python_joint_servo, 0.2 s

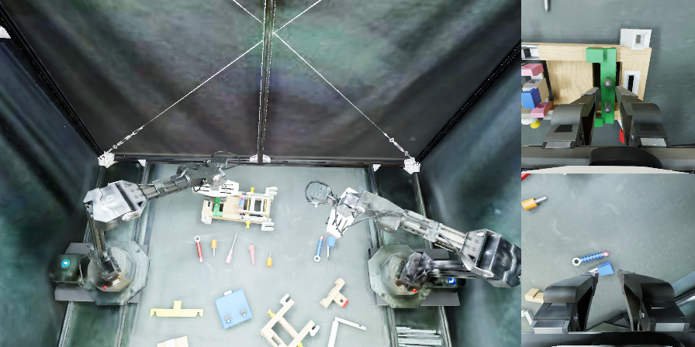R joints -31 -22 33 1 66 1, 138 -222 184, 11 17 -98, 86 -51 1, 22. L joints 39 18 12 1 60 -49, 246 151 56, 0 1 -100, 7 100 1, 18. Camera -215 28 1236, 44 -2 -90, 1 -100 3
right.servo_j([-0.535, -0.377, 0.574, 0.011, 1.150, 0.010])
right.gripper.move(0.022)
left.servo_j([0.673, 0.322, 0.209, 0.015, 1.043, -0.847])
left.gripper.move(0.018)

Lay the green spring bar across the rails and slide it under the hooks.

left.servo_j([0.654, 0.334, 0.187, 0.008, 1.048, -0.853])
left.gripper.move(0.004)
